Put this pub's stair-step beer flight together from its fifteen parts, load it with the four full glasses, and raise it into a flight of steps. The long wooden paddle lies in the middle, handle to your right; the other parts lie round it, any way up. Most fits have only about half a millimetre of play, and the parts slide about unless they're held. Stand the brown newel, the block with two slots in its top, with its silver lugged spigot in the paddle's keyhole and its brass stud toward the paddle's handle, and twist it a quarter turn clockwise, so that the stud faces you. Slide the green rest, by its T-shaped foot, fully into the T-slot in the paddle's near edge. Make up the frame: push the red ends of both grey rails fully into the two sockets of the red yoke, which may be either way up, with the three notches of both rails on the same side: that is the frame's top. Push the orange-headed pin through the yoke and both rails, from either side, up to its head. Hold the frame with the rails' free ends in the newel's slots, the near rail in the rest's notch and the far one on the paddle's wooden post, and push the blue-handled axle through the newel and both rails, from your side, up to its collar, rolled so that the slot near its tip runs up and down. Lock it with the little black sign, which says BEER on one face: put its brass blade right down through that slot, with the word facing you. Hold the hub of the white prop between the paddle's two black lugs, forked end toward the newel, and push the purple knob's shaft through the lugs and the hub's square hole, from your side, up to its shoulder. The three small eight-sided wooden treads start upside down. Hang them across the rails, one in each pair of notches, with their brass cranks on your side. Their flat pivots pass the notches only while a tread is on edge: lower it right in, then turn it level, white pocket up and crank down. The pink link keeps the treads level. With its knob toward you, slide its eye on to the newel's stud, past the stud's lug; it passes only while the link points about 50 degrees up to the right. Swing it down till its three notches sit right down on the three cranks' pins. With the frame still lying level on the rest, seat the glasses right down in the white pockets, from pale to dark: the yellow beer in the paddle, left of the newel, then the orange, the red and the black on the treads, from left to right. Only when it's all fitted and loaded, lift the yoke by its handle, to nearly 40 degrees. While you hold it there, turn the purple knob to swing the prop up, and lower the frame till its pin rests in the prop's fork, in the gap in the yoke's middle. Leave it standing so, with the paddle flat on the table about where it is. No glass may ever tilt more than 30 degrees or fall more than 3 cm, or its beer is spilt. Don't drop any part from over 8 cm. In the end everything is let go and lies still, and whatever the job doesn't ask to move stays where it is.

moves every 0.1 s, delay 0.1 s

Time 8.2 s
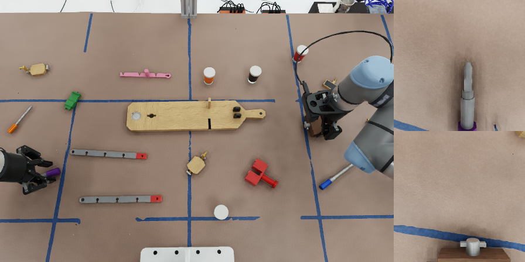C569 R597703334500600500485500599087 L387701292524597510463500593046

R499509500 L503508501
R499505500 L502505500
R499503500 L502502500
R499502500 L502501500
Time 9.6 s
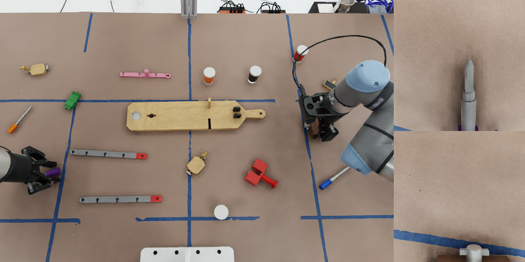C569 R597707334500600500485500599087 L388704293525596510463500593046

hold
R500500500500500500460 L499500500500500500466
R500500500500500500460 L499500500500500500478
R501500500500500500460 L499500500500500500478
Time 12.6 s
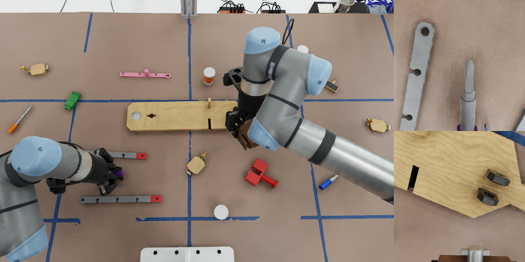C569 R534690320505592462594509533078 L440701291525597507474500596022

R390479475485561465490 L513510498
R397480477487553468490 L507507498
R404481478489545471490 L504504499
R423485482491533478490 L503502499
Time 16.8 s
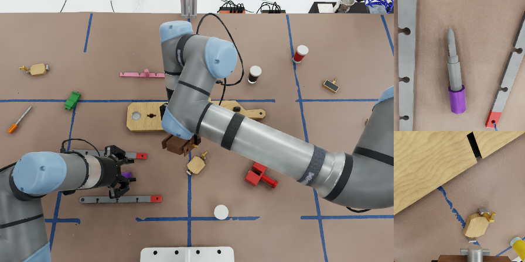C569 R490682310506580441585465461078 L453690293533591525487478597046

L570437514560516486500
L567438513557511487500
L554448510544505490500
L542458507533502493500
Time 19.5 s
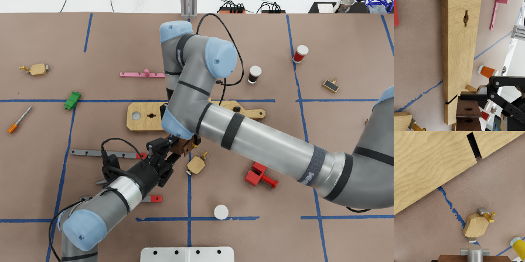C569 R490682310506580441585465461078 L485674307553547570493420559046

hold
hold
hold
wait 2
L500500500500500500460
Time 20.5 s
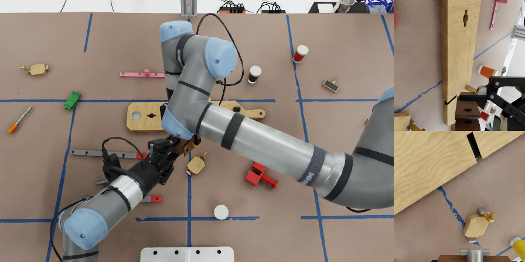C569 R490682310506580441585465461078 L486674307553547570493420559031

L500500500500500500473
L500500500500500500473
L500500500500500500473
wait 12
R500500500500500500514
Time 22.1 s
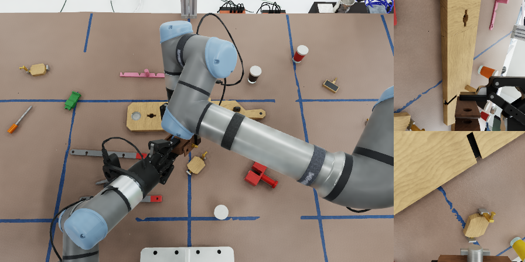C569 R490682310506580441585465461078 L486674307553547570493420559027

R500500500500500500510
R500500500500500500510
R500500500500500500510
R500500500500500500507
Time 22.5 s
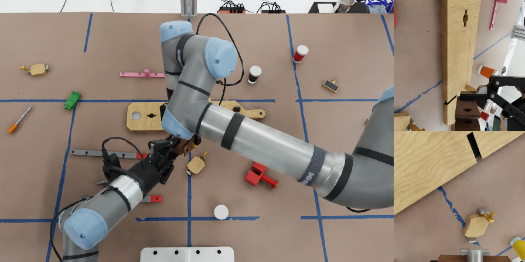C569 R490682310506580441585465461084 L486674307553547570493420559027

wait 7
R499498501
R499496503
R499490508
R499484512
R500479517 L499500502500500501490
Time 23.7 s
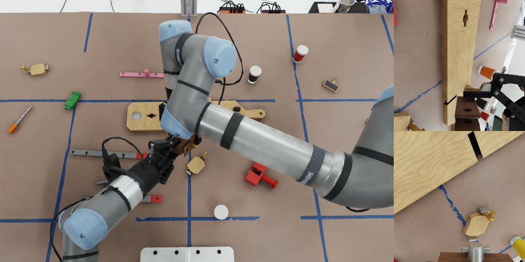C569 R490681311506580441585465461087 L486674307553547570493420559027

R499476519 L498500503499501502490
R504477514500497502500 L491501513494501508490
R509479510501494503500 L485502522489502514490
R523479502502485509500 L474504537479502524490
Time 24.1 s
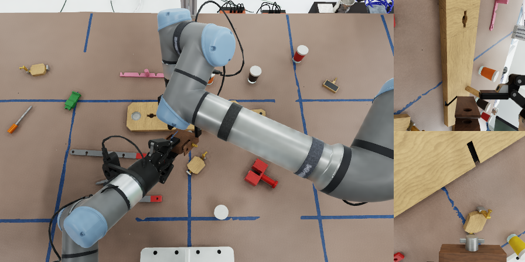C569 R490676314506580441586465462087 L485674308552550569495420560027

R535479495504476514500 L465506549469501532490
R556479487506463521500 L456507558458495536490
R571479481507452526500 L450506563450489538490
R583481475508444530500 L447504566446481534490
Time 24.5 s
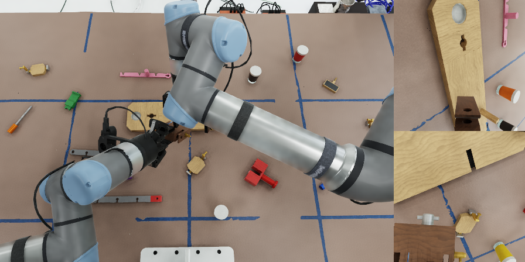C569 R498670313508584446596479482087 L477677321534579551516442580027

R592483473509439531500 L448503562444475530490
R599487471509437531500 L454504554452473523490
R603491469509436530500 L462505547459474517490
R605494468509436528500 L473505534472480510490
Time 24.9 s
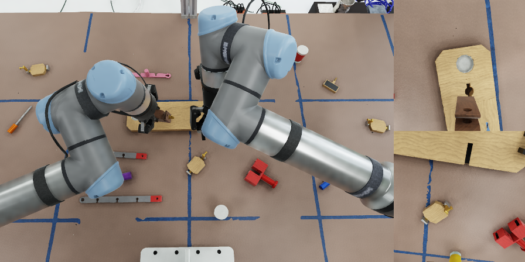C569 R520666307510590457595505532087 L465680335506599515508484598027

R606496468509436526500 L482507524481486506490
R606498468509436524500 L490506515489491503490
R606498468510437522500 L495504509494495502490
R605501467510436520500 L497502505497497501490
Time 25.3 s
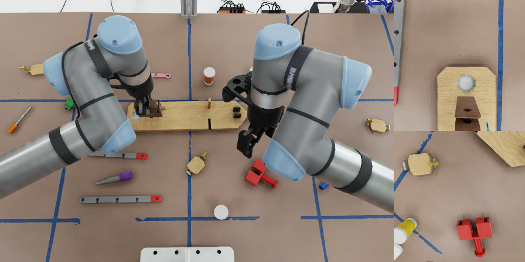C569 R542666301510594468568518571087 L461681340500600501497499600027

R604504467511436519500 L499501503
R602512467511434518500
R600519468512433517500
R594533470512436514500
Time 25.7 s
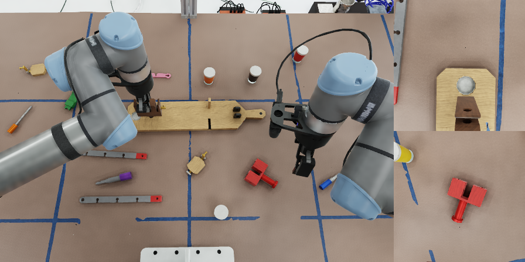C569 R567668293507598481518518597087 L461681341500600499496501600027

R588544471513439512500
R576552475511448510500
R565556478510456508500
R551550483507468505500
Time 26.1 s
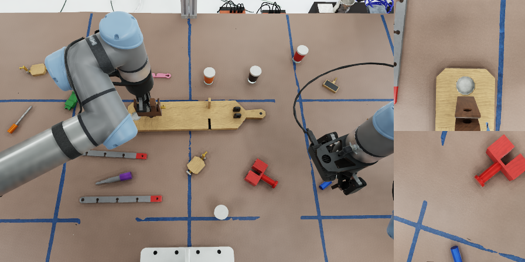C569 R588677287502600494467507594087 L461681341500600499495501600027

R538543487505478503500
R525530492503487502500
R516519495502493501500
R510511497501497500500
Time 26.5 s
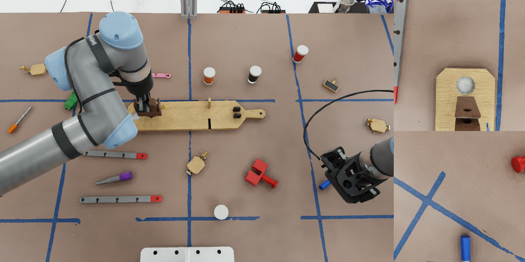C569 R598688284499600499447501585087 L461681341500600499495501600027

R506506498
R504503499
R503502499
R503501499
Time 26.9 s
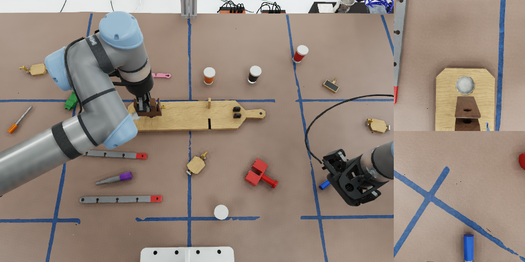C569 R599690284499600500445500584087 L461681341500600499495501600027

R502501499
hold
hold
hold
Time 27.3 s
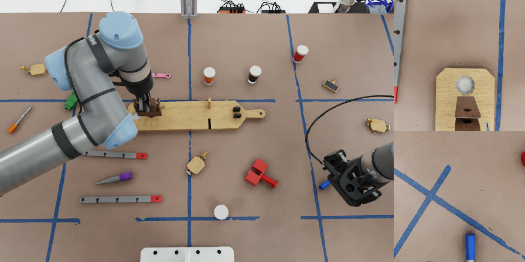C569 R600690283500600499445500584087 L461681341500600499495501600027

hold
L500501499
L500502499
L500503499
L501504499
L501504500
L500505500
L500505500
L500505500
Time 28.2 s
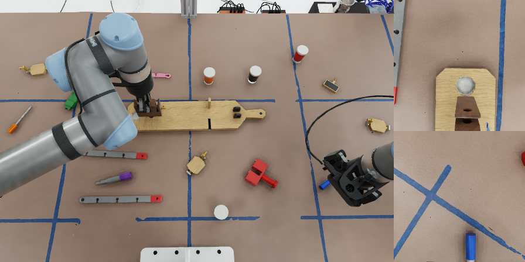C569 R600690283500600499446500584087 L461682341500600499496501600027

L500504500
L500504500
L500504500
L500504499
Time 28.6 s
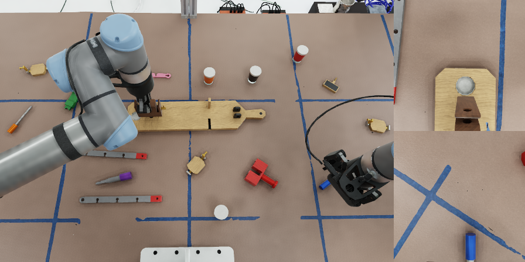C569 R600690283500600499446500584087 L461683341500600499496501600027

L500504499
L500504499
L500505500
L500505500
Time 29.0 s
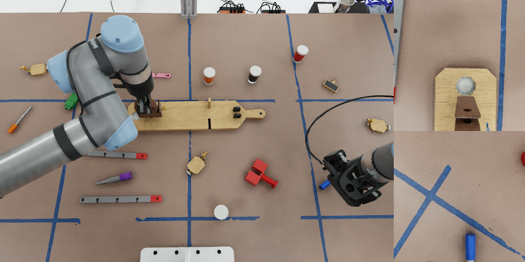C569 R600690283500600499446500584087 L461684341500600499496501600027

L500505500
L500505500
L500504500
L500504500
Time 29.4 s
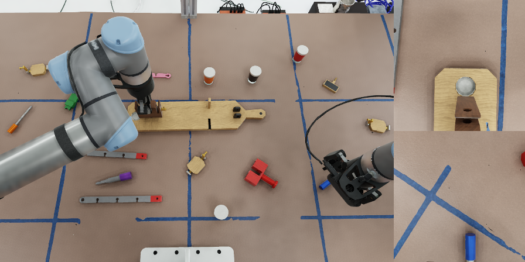C569 R600690283500600499446500584087 L461685341500600499496501600027

L500504500
L500504499
L500505499
L500505499
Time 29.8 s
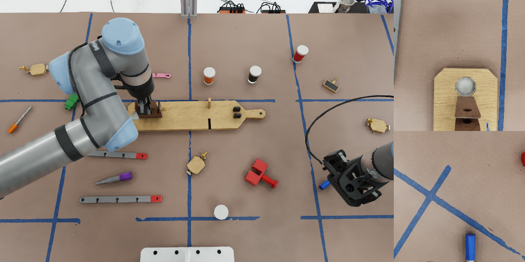C569 R600690283499600499446500584087 L461686341500600499496501600027

L500505500
L500504500
L500504500
L500503500
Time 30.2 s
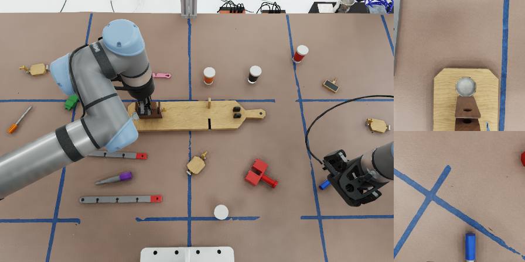C569 R600690283499600499446500584087 L461687341500600499496501600027

L500503500
L500503500
L500503500
L500503500
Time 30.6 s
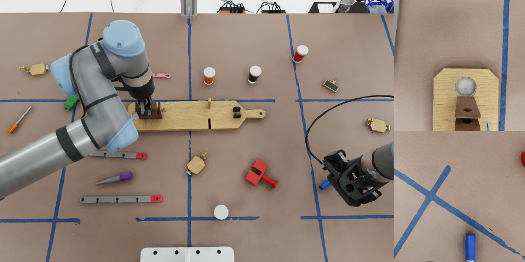C569 R600690283499600499446500584087 L461687341500600499496501600027

L500503499
L500503499
L500503499
L500503499
L500500500
hold
L499499500
L499498499
L499497499
L499497499
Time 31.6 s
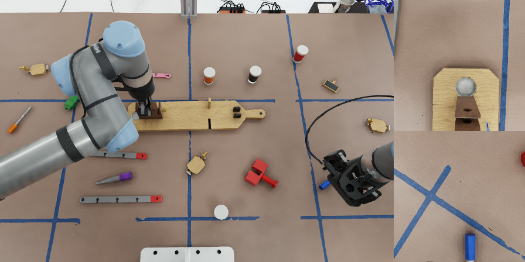C569 R600690283499600499446500584087 L461687341500600499495501600027

L499498500
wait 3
L499499501
L499498501
L500497500
L500497500
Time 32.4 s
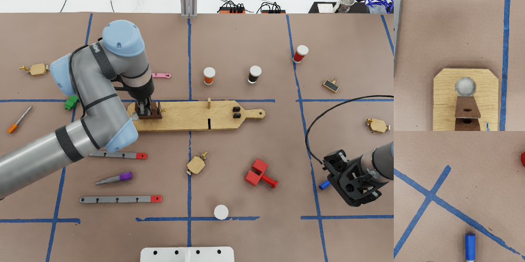C569 R600690283499600499446500584087 L461687341500600499495501600027

L500498500
hold
hold
hold
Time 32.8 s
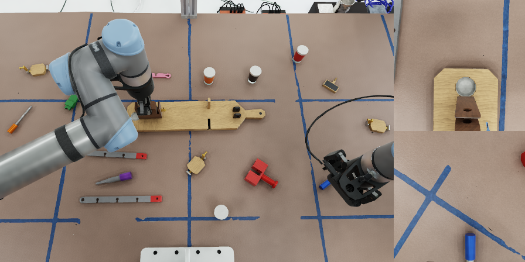C569 R600690283499600499446500584087 L460686341500600499495501600027

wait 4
L500501499
L500502500
L500503500
L500503500
L500504499
L500504499
L500504499
L500504499
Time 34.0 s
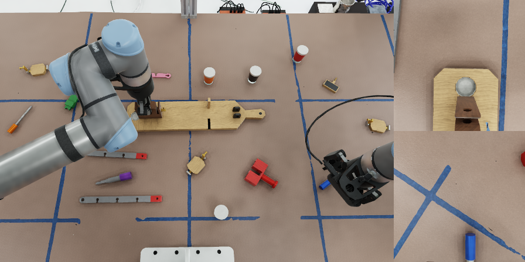C569 R600690283499600499446500584087 L460687341500600499495501600027

L501504499
L501504499
L501504499
L501503499
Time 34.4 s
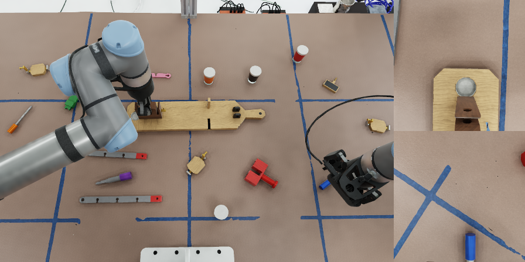C569 R600690283499600499446500584087 L460687341500600499495501600027

L501503499
L501502499
L500500500
hold
L500499500
L499498499
L499497499
L499497499
L499498500
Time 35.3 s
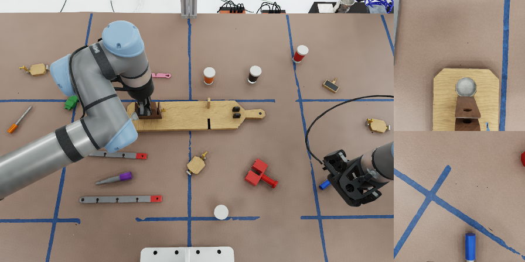C569 R600690283499600499446500584087 L460687341500600499495501600027

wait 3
L500499500
L500498500
L500498500
L500497500
L500498500
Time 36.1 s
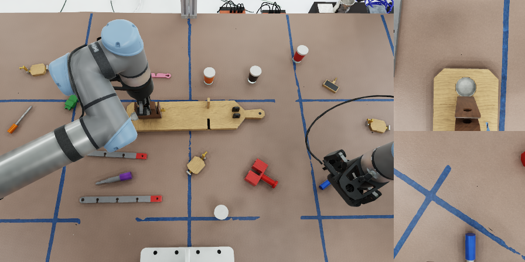C569 R600690283499600499446500584087 L460687341500600499495501600027

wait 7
L500501500
L500502500
L500503500
L500503500
L500504500
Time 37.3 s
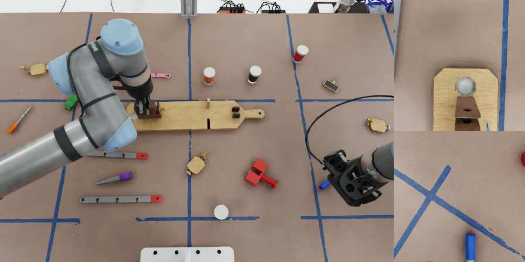C569 R600690283499600499446500584087 L460686341500600499495501600027

L500504500
L501504500
L501504499
L501504499
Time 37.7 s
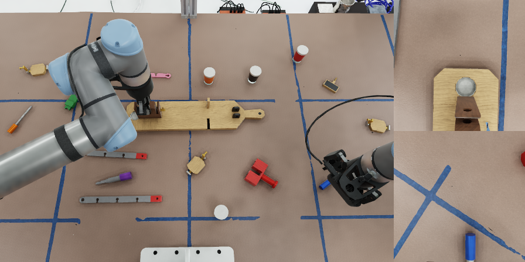C569 R600690283499600499446500584087 L460687342500600499495501600027

L501503499
L501503499
L501503499
L501503499
L501503499
L500500500
hold
L499499500
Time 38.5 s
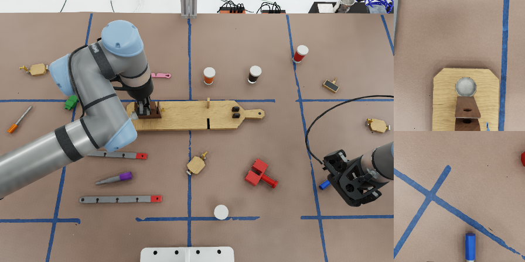C569 R600690283499600499446500584087 L460687342500600499495501600027

L499498499
L499497499
L498497499
L499497499
L499497500
L499498500
L499498500
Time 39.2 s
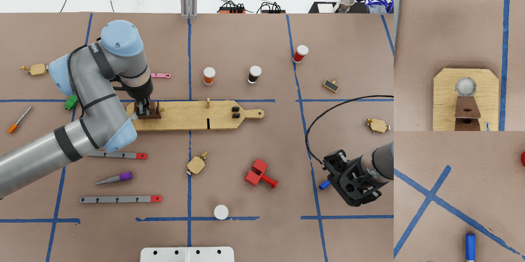C569 R600690283499600499446500584087 L460687341500600499495501600027

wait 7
L500499500
L500498500
L500498500
L500498500
hold
hold
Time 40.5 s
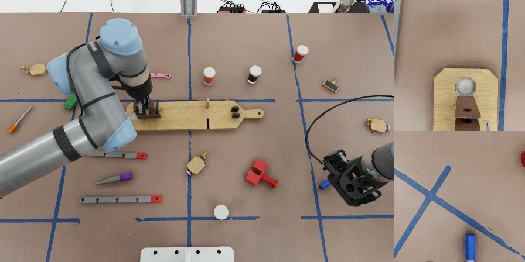C569 R600690283499600499446500584087 L459686341500600499495501600027

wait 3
L499500500
L499501500
L499502500
L500503500
L500504500
L500504500
L500504500
L500504500
L500504499
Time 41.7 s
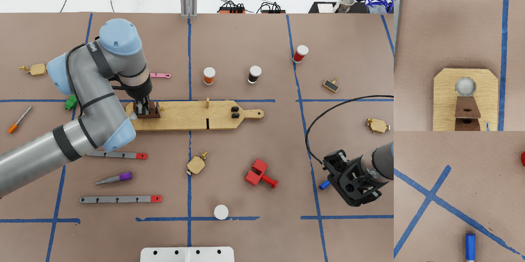C569 R600690283499600499446500584087 L459687342500600499495501600027

L500504499
L501504499
L501504499
L501504499
